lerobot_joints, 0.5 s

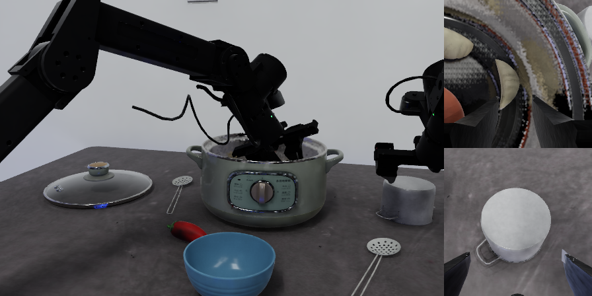R joints 4 105 70 -9 0 0, 498 -275 91, 69 4 -72, 6 -100 0, 90. L joints -33 136 124 -39 9 -24, 495 -60 92, 38 -48 -79, -29 -87 39, 32. Camera -201 -127 306, 93 27 -24, 28 -96 0
{"right_j1.pos": 3.8, "right_j2.pos": 104.9, "right_j3.pos": 70.4, "right_j4.pos": -8.9, "right_j5.pos": 0.1, "right_j6.pos": -0.2, "right_grip.pos": 99, "left_j1.pos": -32.7, "left_j2.pos": 136.2, "left_j3.pos": 124.2, "left_j4.pos": -38.7, "left_j5.pos": 8.6, "left_j6.pos": -23.7, "left_grip.pos": 35}

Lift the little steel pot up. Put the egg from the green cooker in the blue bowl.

{"right_j1.pos": 3.8, "right_j2.pos": 104.9, "right_j3.pos": 70.4, "right_j4.pos": -8.9, "right_j5.pos": 0.1, "right_j6.pos": -0.2, "right_grip.pos": 100, "left_j1.pos": -36.5, "left_j2.pos": 127.0, "left_j3.pos": 122.5, "left_j4.pos": -52.1, "left_j5.pos": -15.1, "left_j6.pos": -25.4, "left_grip.pos": 36}
